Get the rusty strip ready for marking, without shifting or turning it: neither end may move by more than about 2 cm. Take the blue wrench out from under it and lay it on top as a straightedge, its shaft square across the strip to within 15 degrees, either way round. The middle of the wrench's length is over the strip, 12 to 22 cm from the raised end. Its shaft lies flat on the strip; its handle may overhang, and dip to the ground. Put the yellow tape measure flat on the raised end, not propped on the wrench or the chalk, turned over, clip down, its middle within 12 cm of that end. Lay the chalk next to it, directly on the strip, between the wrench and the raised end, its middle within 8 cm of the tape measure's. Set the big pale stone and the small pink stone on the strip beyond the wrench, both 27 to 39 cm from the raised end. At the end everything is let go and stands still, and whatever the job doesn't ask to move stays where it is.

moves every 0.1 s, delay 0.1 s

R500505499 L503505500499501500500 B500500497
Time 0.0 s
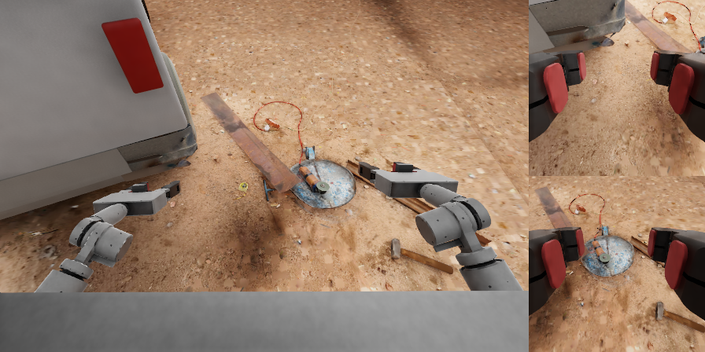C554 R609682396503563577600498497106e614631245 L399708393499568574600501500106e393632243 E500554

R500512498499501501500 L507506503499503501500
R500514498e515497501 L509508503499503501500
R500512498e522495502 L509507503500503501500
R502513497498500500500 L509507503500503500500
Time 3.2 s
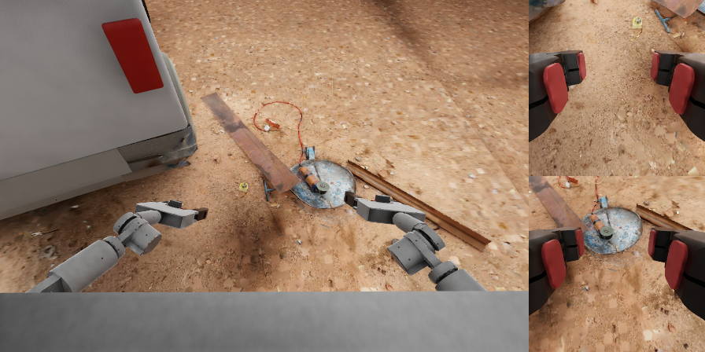C554 R605723388503572569599506489106e613631245 L421749390512582555595506470106e395627267 E500554

R501512499499501501500 L509508504499503501500
R501513498 L509507505500503500500
R501512498499502501500 L509506505500503500500
R501512498 L509507504499503501500
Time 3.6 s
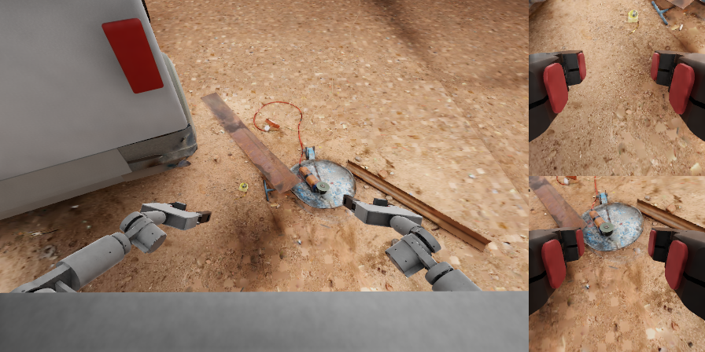C554 R604728387503573568599508488106e611631245 L424754389513584553594507466106e397625272 E500554

R501512499499501500500 L510508504499503501500
R502513498498501500500 L510507505499503500500
R501512498 L509506505
R501512499499501501500 L509507505500503500500
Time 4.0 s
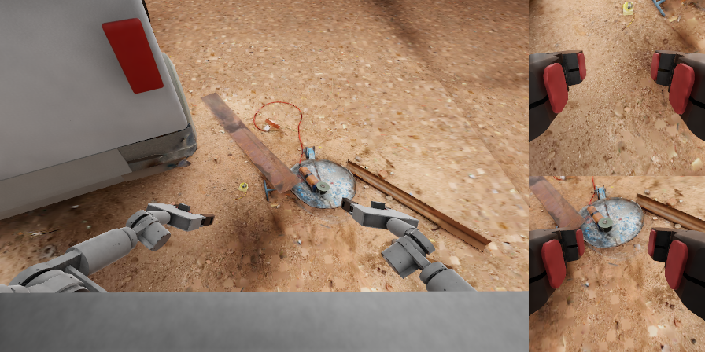C554 R604734386503574567599508486106e609631247 L427759389514586550593507463106e402620280 E500554

R502512499 L510507505499504501500
R502512498499501501500 L510505507500503501500
R501514498 L510507506500503500500
R501514498499501501500 L509509504499503500500
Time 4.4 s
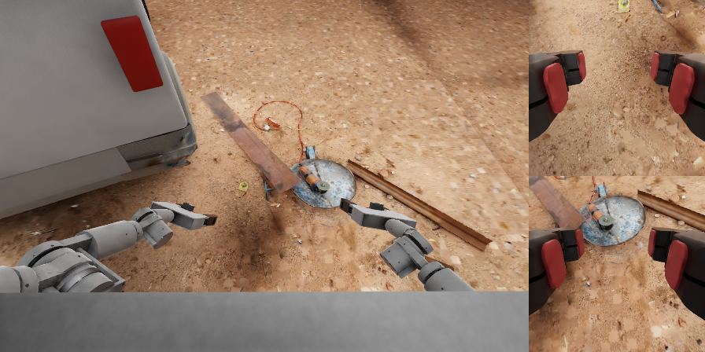C554 R604737385503574567598510485106e609633246 L431762388515587548591507459106e406616286 E500554

R502514497 L509509505499502501500
R502515497499501501500 L509510505499503501500
R501515498 L509509504499503500500
R501515498498501500500 L508509504499502500500e498513503
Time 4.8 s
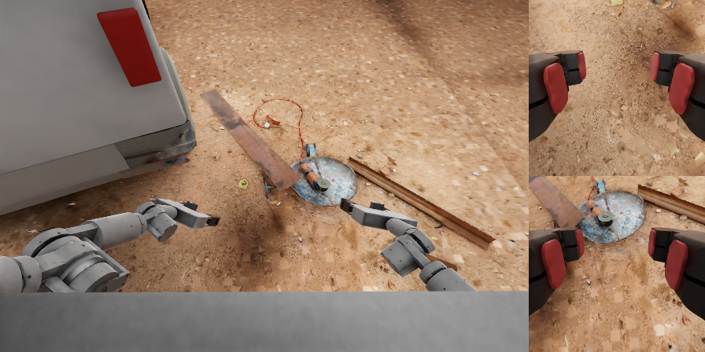C553 R601736383502575566598511485106e609633245 L432761385515588544589506456106e407613287 E500554

R502514497 L509510504500503501500e497516501
R502515497499501501500 L509511503499503501500
R502513499 L508510503499502500500
R502515497498501501500 L508510504499503500500
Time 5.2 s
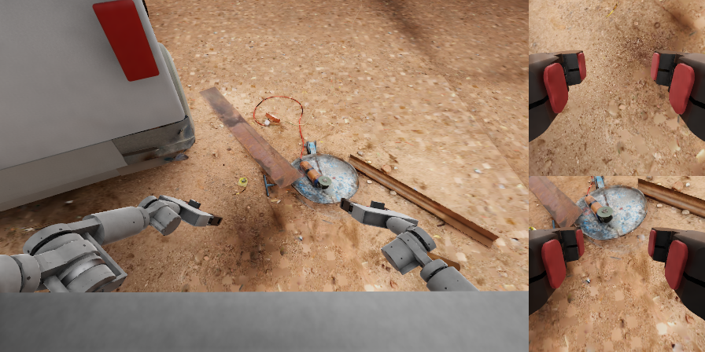C554 R600736382502576565598512483106e608635244 L434761385516590541587507452106e407613290 E500554

R502515497 L509510504499503500500
R501516497 L509510504499502500500
R501514498499501500500 L508510504499503501500
R501515497498501501500 L508510504499503501500e499517502
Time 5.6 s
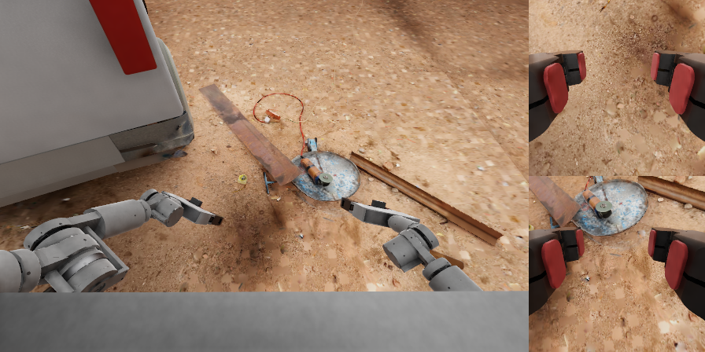C554 R601733381503577563597512481106e608634244 L438758386517591537585506447106e408610293 E500554

R501515497 L509510504499503500500e498518502
R501515498499501501500 L508511503499503500500
R501514499 L507510503500502501500
R502515497499501500500 L507510504500502501500
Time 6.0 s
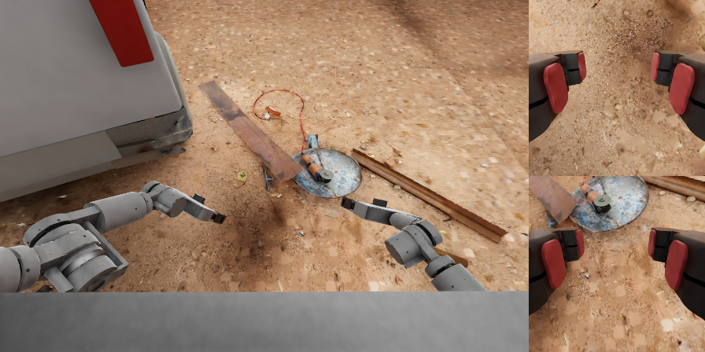C553 R598729388501578563597513481106e608632251 L439753392517592535583505445106e407607301 E500554

R502514497499501500500 L509510504499503501500
R501515498498501501500 L509511504499503501500
R501515497 L508510504499503500500
R501515497499501501500 L508510504499503500500e498516505
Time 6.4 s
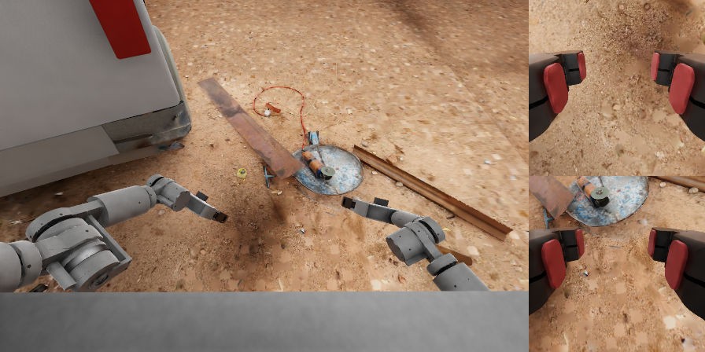C553 R597724378501579561597514480106e607630243 L441748384517593532581505442106e408602294 E500554

R501515498 L508511504499502501500
R501515497499501500500 L509511503499503501500
R501515497498501500500 L508510504499503500500
R501515498 L508510504499503500500
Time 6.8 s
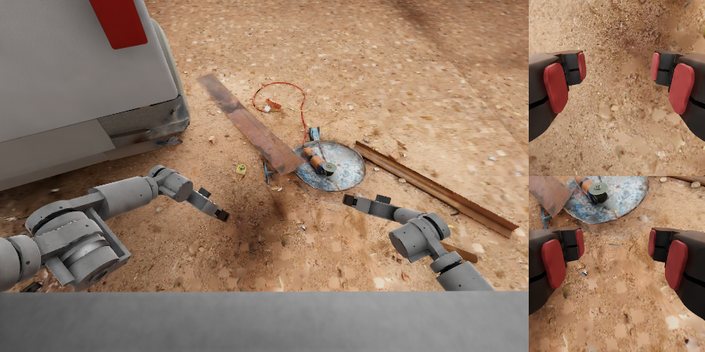C553 R600725381502580560596514478106e611636247 L447749387518594528579504438106e412605300 E500554

R501515498499501501500 L508511504
R501515498 L508511504500502501500
R501514498499501501500 L508510504499503501500
R501515497 L508510504499503501500
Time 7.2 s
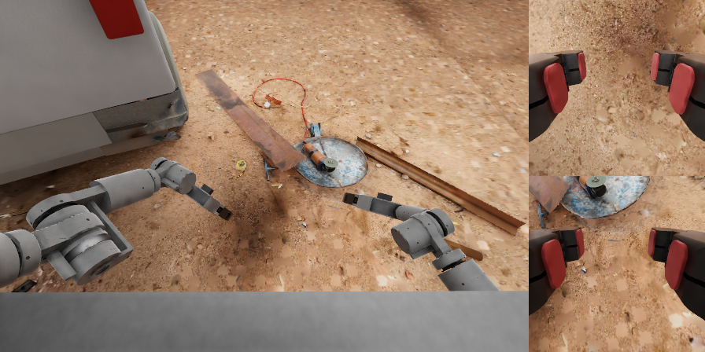C554 R597720376501581559596516476106e608634243 L449743384518595525576503435106e411600299 E500554

R501515497498501500500 L508511504499503501500e503515507
R501516498 L509511504499503501500e503515507
R501515498499501501500 L508511504499503500500
R500514498 L508510505499503500500
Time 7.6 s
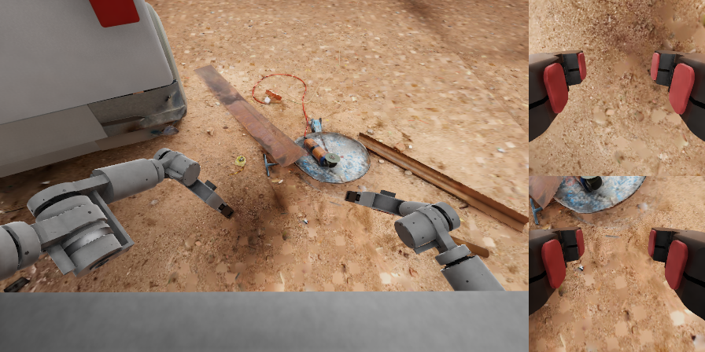C553 R598712378501582558596516476106e609630248 L452735386517596523574503433106e415592303 E500554

R500515497498500501500 L508511504498503501500
R501515497 L508511504498503501500
R500514498499501501500 L508510504498502501500
R501510499 L505506505
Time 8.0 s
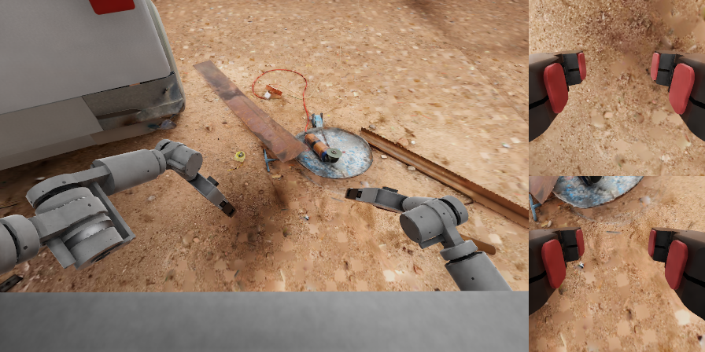C554 R597713375501583556595517474106e608636247 L455735385518596520571502429106e416594305 E500554

R502509499 L505506505499502500500
R501511499 L506507505499502500500
R501511498499501500500 L506507504499502501500
R501510498 L505507504
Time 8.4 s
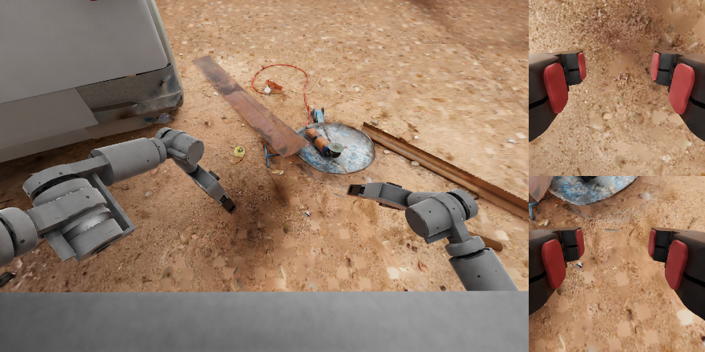C553 R599702377501583556595518473106e610632251 L457725386517597517570501428106e418586308 E500554

R501509499 L505506505499502500500
R500509499499500500500 L505505504
R500507499 L504504504
R501505500 L503503504500501501500
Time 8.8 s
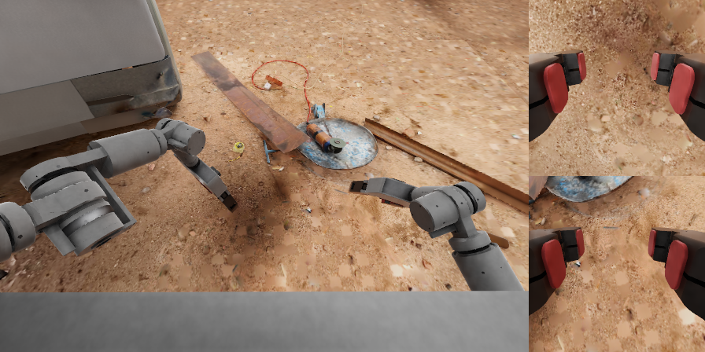C553 R597696376500583556595518473106e608630253 L457719385517597516569500427106e418582307 E500554

R501507500499500501500 L503503505
R501506499 L503502505500502500500
R501506499 L503503505
R501504499 L503502504
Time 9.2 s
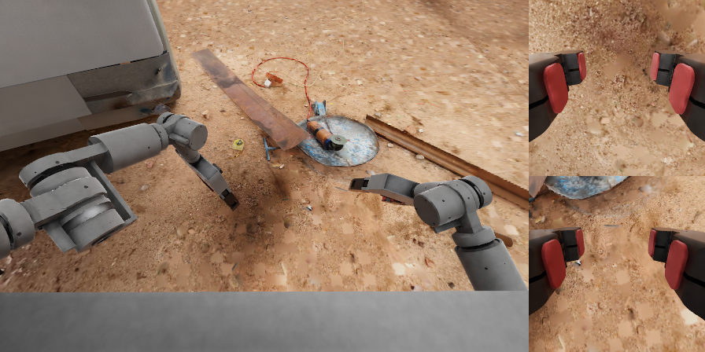C553 R599698376499584555595518473106e612635256 L461721385517598515568499426106e422585308 E500554

R501506499 L503503503500501501500
R501505500499501500500 L503502504
R501506500 L503503505
R501504500 L502501504500501500500
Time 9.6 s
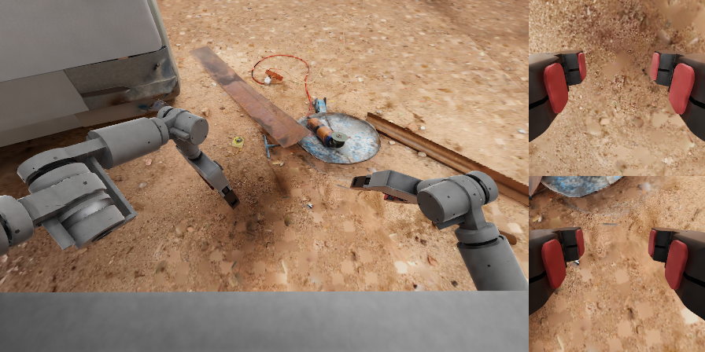C554 R597691374500584554594518472106e609631255 L460713383516598514567500426106e420579307 E500554

R501504499e499520510 L503501504e500510504
R501506499 L503503504
R500506499 L502502505500501500500
R500504500 L502502504
